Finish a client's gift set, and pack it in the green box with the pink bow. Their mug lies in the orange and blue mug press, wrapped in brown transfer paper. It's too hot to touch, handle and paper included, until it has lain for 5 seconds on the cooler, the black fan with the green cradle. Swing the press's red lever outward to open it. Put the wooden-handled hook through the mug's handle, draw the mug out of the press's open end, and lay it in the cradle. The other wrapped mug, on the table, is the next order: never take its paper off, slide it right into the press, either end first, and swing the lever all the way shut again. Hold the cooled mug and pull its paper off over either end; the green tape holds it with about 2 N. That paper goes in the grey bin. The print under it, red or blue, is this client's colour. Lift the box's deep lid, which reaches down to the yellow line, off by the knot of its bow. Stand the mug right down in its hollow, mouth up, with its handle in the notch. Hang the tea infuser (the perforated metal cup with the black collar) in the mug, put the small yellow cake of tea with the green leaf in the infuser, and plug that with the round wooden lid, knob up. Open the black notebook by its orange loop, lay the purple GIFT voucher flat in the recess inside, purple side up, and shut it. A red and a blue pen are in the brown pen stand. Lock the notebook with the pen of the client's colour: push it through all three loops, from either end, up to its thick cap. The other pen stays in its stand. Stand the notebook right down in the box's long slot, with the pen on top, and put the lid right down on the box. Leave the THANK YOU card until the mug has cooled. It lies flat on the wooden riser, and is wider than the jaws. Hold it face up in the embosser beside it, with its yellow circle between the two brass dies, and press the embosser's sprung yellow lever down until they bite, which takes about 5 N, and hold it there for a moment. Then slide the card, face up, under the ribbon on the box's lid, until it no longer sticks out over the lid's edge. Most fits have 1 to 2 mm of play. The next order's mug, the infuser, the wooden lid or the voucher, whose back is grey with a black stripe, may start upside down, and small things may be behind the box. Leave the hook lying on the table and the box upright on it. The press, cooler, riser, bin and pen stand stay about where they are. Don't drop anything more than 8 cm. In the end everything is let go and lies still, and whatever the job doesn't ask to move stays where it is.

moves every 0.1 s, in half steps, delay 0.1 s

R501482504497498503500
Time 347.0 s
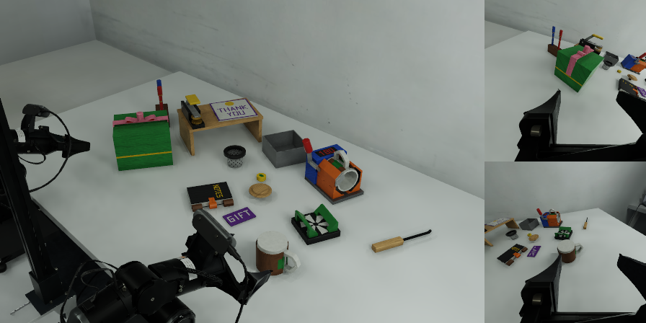C532 R502649410568536564565512425100 L392653514564542564576478439100

R504464507496498504500
R514426520491496508495
R522400531489496511495
R539382557484494513485
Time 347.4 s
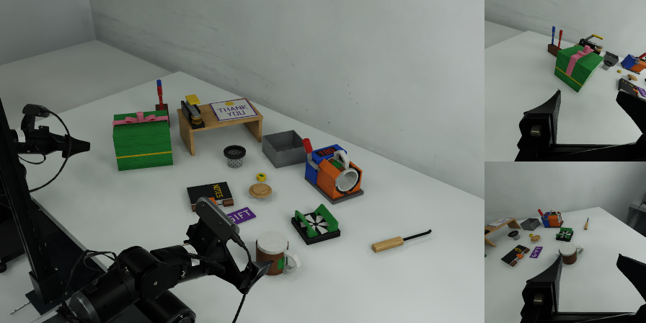C532 R503642411566540564565512425097 L392653514564542564576478439100

R551380578483494514487
R562394601480496514483
R568408615479496512488
R572432628480498511486
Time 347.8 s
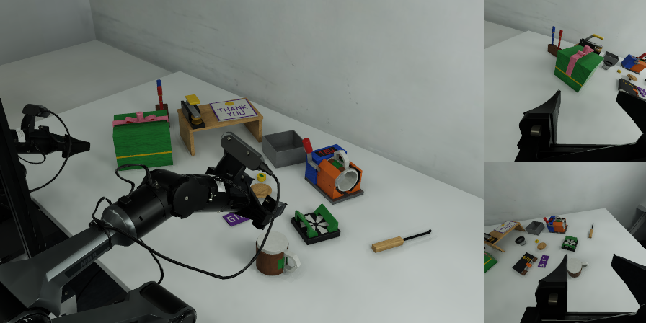C532 R510622425559552562567511427076 L392653514564542564576478439100

R573450635480498508490
R568476646480500508487
R563490651482500507491
R558512653482500504488
